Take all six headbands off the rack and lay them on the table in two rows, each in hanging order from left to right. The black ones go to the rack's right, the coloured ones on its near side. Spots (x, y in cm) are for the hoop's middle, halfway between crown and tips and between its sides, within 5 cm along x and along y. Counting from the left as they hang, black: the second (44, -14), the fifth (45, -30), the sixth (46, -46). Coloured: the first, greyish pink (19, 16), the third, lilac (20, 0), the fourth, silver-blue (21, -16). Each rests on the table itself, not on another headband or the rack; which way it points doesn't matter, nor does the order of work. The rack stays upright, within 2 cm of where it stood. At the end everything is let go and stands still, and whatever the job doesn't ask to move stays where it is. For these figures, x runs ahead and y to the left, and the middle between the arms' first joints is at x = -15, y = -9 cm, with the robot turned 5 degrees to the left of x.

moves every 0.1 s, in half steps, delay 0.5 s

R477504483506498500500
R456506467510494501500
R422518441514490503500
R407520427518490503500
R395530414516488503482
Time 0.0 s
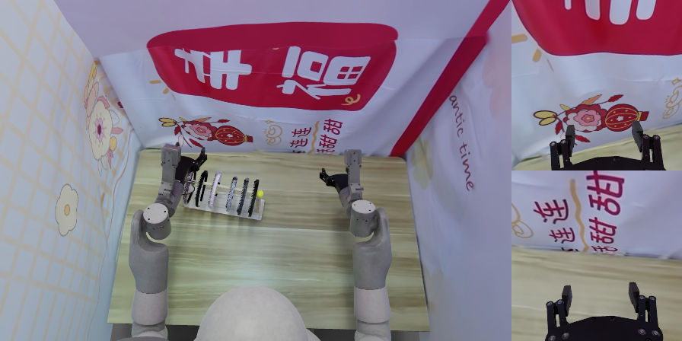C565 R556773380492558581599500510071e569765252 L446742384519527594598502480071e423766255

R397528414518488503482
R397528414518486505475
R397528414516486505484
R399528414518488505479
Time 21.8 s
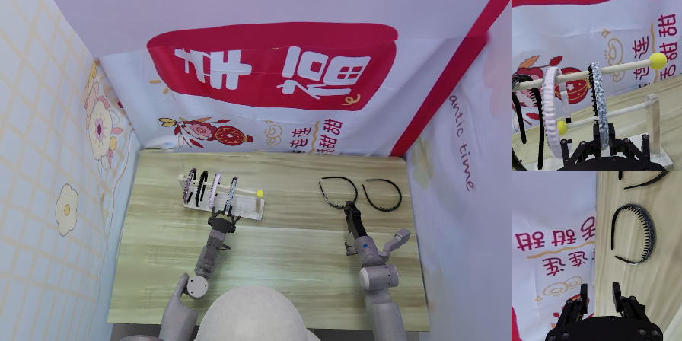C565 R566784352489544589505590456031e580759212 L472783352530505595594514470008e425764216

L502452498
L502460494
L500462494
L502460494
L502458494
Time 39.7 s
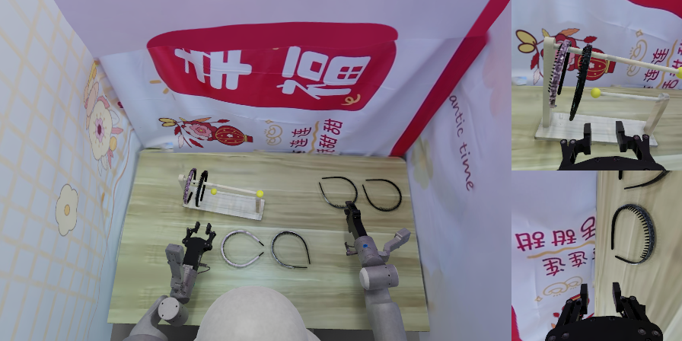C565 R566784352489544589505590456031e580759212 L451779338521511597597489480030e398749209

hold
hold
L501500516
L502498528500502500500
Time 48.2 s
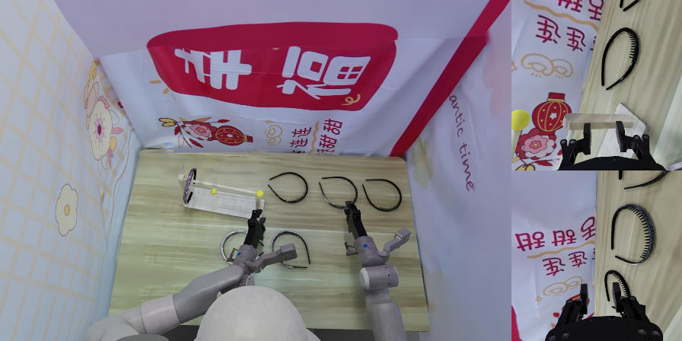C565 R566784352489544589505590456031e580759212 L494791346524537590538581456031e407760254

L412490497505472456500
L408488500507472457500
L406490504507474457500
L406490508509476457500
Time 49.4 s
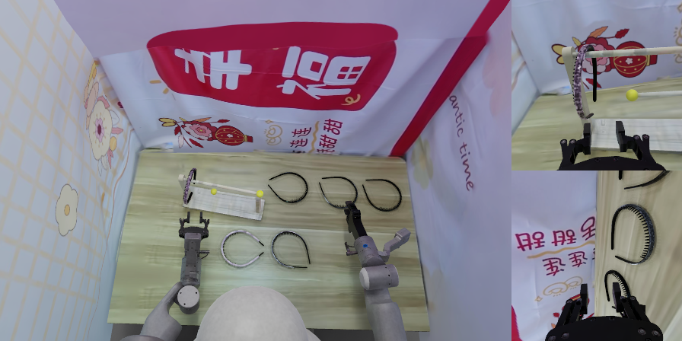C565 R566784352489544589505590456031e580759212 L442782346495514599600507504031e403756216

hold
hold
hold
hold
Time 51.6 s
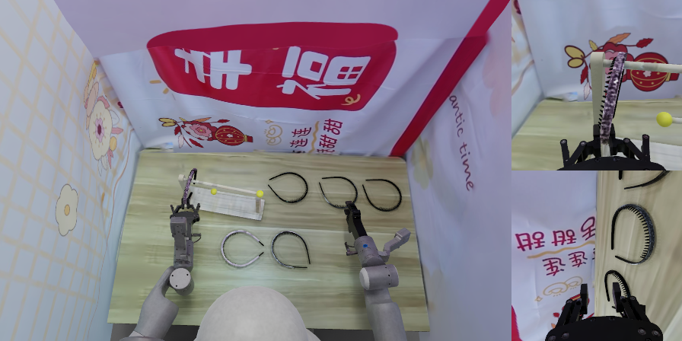C565 R566784352489544589505590456031e580759212 L437783358493512599600502507009e406759223

L513432475506502500492
L503446482
L501458486e501494486
L499462486e503496486
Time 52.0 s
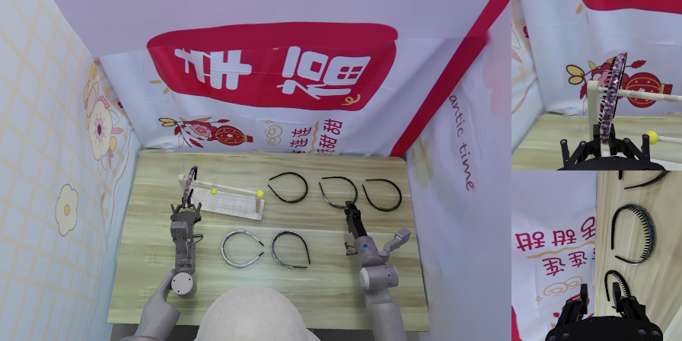C565 R566784352489544589505590456031e580759212 L440770354492503600600499508009e406759220

L499462486
L499462488
L499462488
L500476492
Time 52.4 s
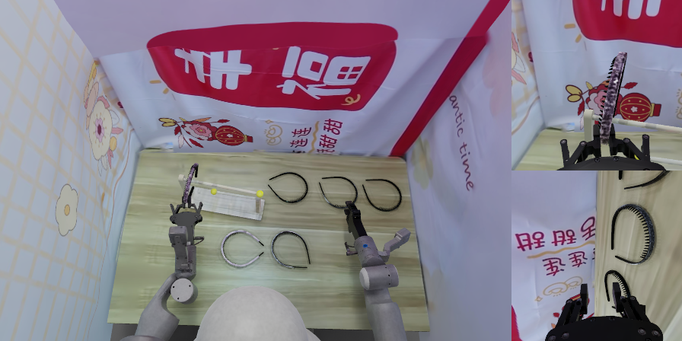C565 R566784352489544589505590456031e580759212 L443756350493498600600499507009e404756217

L500492496
hold
hold
L502502492501498486492
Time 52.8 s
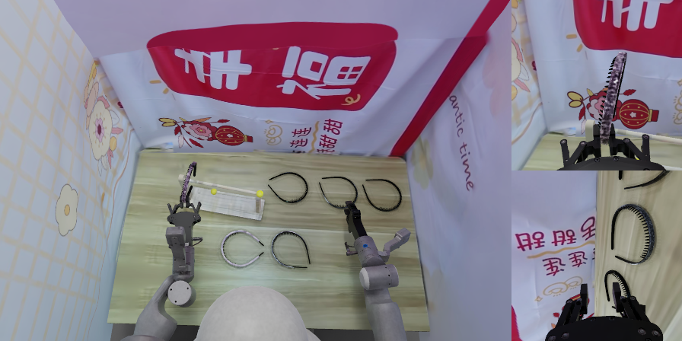C565 R566784352489544589505590456031e580759212 L443748347493498600600499506009e404756215

L503504482504496474492
L508516471503496458492
L510528465503496448492
L510536463499496446492
L510544463495498444492
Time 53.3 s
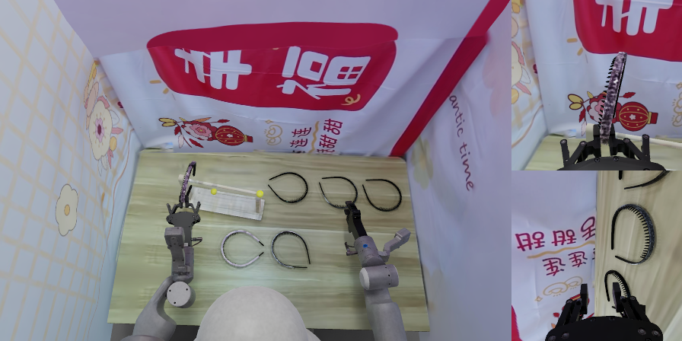C565 R566784352489544589505590456031e580759212 L443747347493498600600496507009e404755214

L510546465493496444492
L510550465489496447492
L510552467487494447492
L508552467487492447492
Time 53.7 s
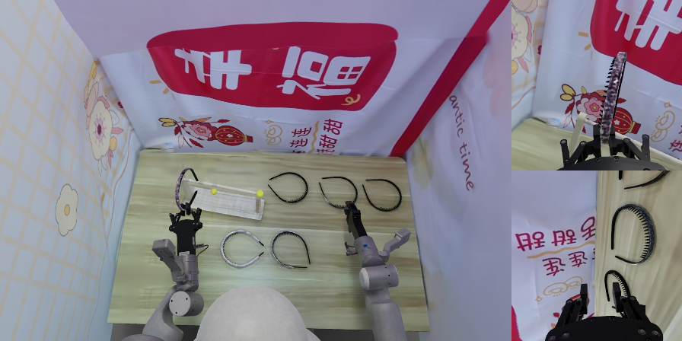C565 R566784352489544589505590456031e580759212 L444751340489498599591459509009e411755206

L508554469487492447492
L506558472485492449492
L506560474483488449492
L503562476481486451492e539490476
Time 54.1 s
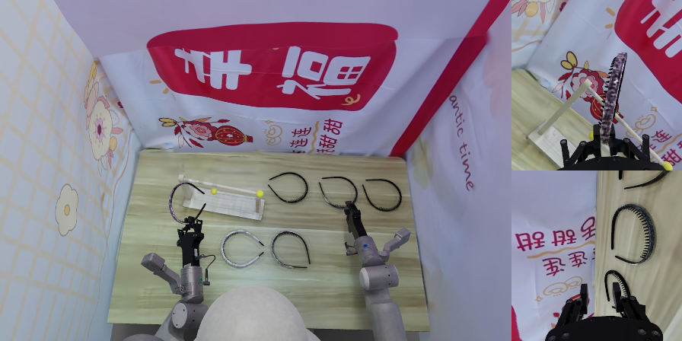C565 R566784352489544589505590456031e580759212 L446760334487509599570430515008e415753200

L503566478481486451492e539492478
L501570478481484453492
L499578480481482455492
L499584482481480457492
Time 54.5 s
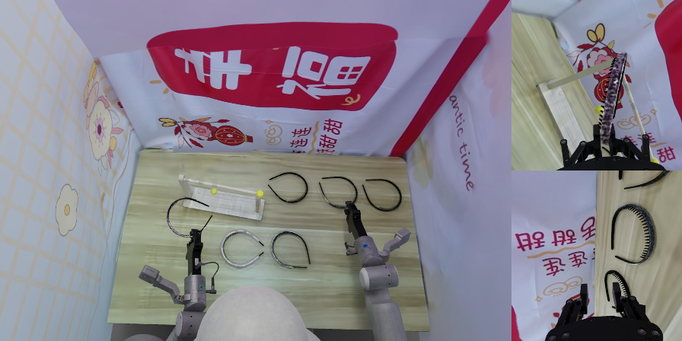C565 R566784352489544589505590456031e580759212 L447772328488525596536411527008e420750194

L497578488486484471492
L498568496491490481492e501512512
L498548500495496490492e483512517
L498530504
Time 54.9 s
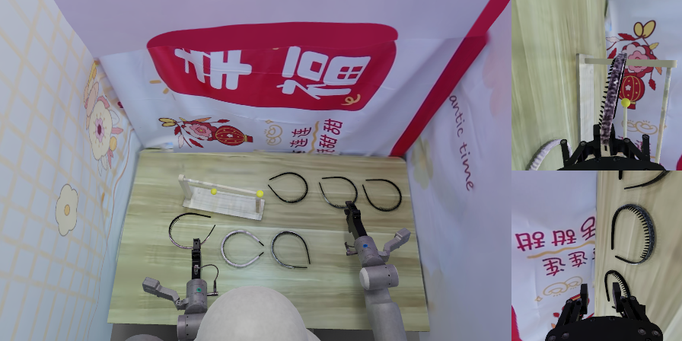C565 R566784352489544589505590456031e580759212 L448787323490543590497410543008e427749191

L502514502500500500523
L502502502500500500523
L500498502502500500518
L500498502502500500505
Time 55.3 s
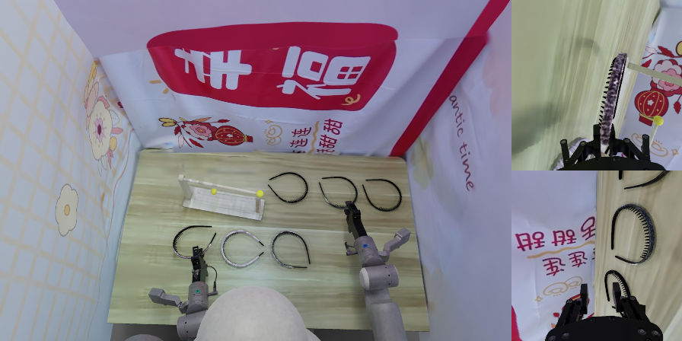C565 R566784352489544589505590456031e580759212 L448804321491553584474417550008e431751192

hold
hold
hold
L503500486
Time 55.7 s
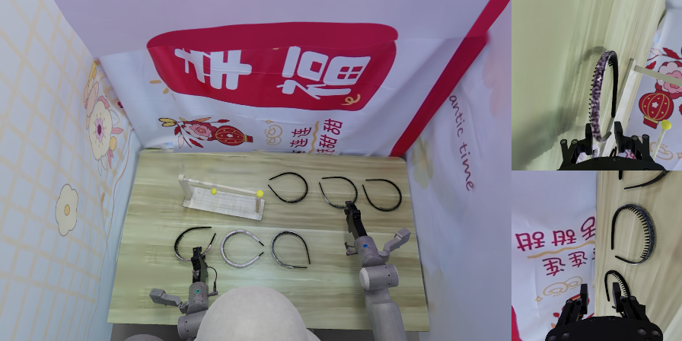C565 R566784352489544589505590456031e580759212 L448806321491553584474417549030e430752192

L504500472
L506502462e481476479
L504500462e477476479
L505500478
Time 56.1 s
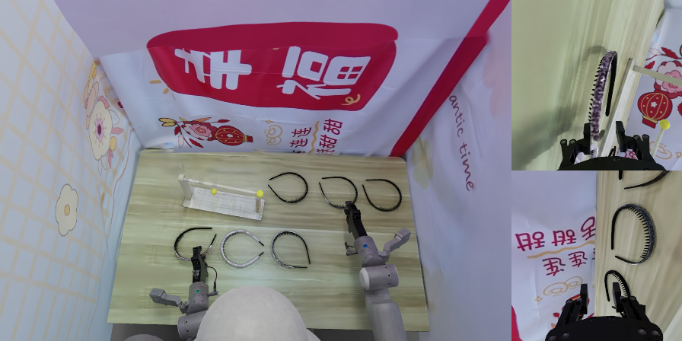C565 R566784352489544589505590456031e580759212 L448806321491553584474417549031e429751192

L502502492
hold
hold
L501478488
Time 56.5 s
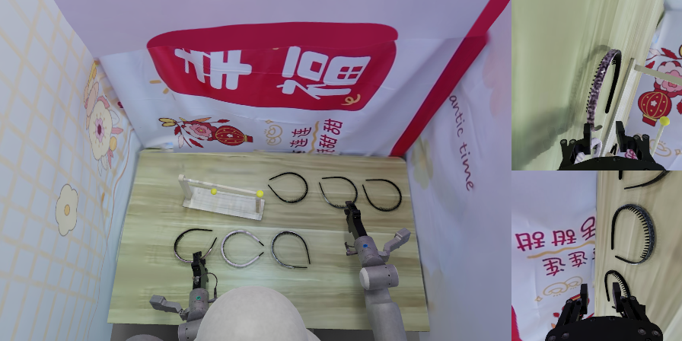C565 R566784352489544589505590456031e580759212 L449805315491552585474417549031e428748189

L503456478502500500500
L504432472518500501500
L504414472532500504500
L506436466526502502500
L506454466522502503500
